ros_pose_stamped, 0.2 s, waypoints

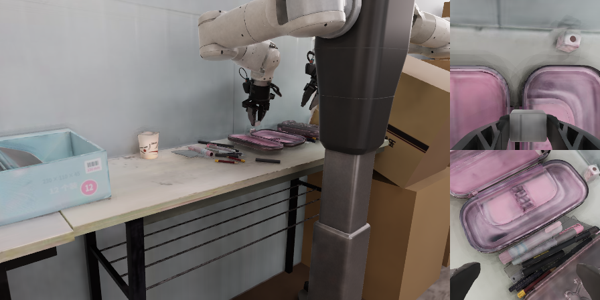R 281 -283 142, 28 37 -89, 80 -60 0, 82. L 416 -138 76, 24 -20 -95, -13 -98 17, 26. Camera -405 869 315, 68 -69 -26, -71 -70 1
right_pose: {position: {x: 0.2810, y: -0.2827, z: 0.1421}, orientation: {x: -0.870, y: -0.432, z: -0.213, w: 0.106}}
right_gripper: {position: 0.0824}
left_pose: {position: {x: 0.4155, y: -0.1384, z: 0.0764}, orientation: {x: 0.986, y: -0.053, z: 0.125, w: 0.093}}
left_gripper: {position: 0.0264}

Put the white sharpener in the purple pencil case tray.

right_pose: {position: {x: 0.2810, y: -0.2828, z: 0.1420}, orientation: {x: -0.870, y: -0.432, z: -0.214, w: 0.106}}
left_pose: {position: {x: 0.4183, y: -0.1679, z: 0.0757}, orientation: {x: 0.986, y: -0.049, z: 0.123, w: 0.101}}
left_gripper: {position: 0.0195}
